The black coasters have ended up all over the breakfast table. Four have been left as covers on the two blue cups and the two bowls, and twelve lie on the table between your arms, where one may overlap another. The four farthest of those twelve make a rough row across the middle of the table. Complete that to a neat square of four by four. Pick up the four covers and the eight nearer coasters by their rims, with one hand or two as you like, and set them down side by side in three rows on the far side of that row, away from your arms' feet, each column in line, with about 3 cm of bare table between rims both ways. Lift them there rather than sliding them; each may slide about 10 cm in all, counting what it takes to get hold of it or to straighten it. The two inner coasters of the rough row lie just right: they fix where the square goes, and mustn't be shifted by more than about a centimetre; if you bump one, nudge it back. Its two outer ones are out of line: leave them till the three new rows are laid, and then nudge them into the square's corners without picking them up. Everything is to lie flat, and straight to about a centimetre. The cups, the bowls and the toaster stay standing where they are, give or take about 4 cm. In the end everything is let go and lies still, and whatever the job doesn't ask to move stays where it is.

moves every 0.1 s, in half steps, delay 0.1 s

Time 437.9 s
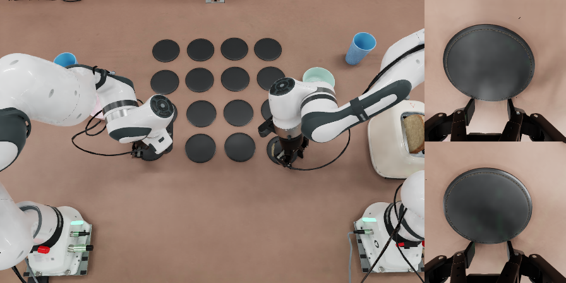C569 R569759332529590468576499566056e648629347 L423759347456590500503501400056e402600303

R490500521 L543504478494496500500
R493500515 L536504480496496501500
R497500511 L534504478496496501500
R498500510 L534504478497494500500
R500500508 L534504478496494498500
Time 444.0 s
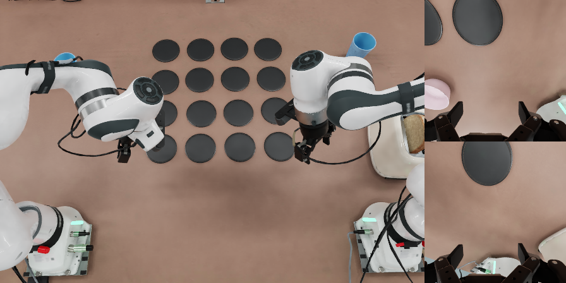C569 R578723326530590467575499566088e664613328 L422724335457590497505500400088e377588277

L501504501
L501504501
L501502501
hold
L501498504
L501498504
L501498504
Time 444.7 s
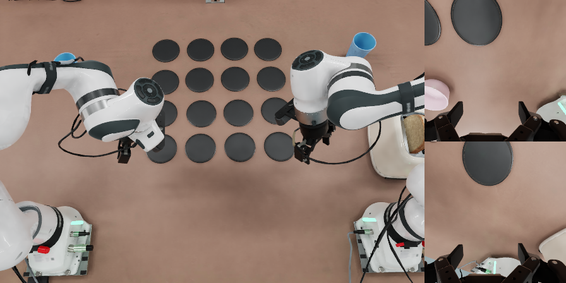C569 R577723326529590467575500566088e664613328 L422724335456590497505499400088e377588278

L501498504
hold
hold
hold
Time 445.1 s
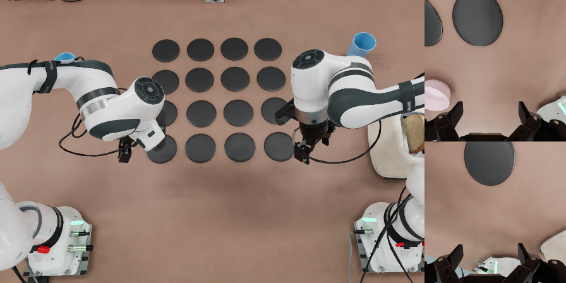C569 R577723326528590466575501566088e665614329 L422724335457590497505499400088e377588278

done
